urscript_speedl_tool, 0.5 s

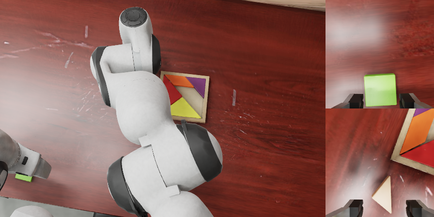R -65 1166 558, 3 100 0, 24 0 -97, 50. L -412 1175 234, 0 100 -3, 96 -1 -29, 41. Camera 1226, 0 94 33, 100 0 0

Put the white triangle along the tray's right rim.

speedl(in_tool([-0.003, -0.004, 0.004, 0.00, -0.01, 0.00]), a=5) # right
rq_move(89) # right
speedl(in_tool([-0.006, -0.006, 0.002, -0.01, 0.00, -0.03]), a=5) # left
rq_move(119) # left
